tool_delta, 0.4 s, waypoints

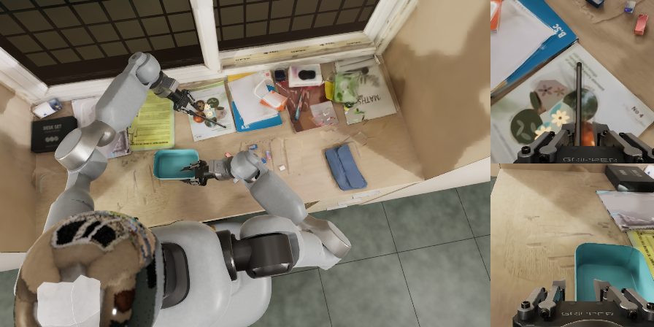R -241 1108 260, -83 55 3, -2 -8 100, 33. L -191 1130 528, 50 86 -13, -43 12 -90, 21. Camera 1193, 0 96 27, 100 0 0

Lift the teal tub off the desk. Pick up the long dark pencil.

R495499514500497500499 L496498515500498500499
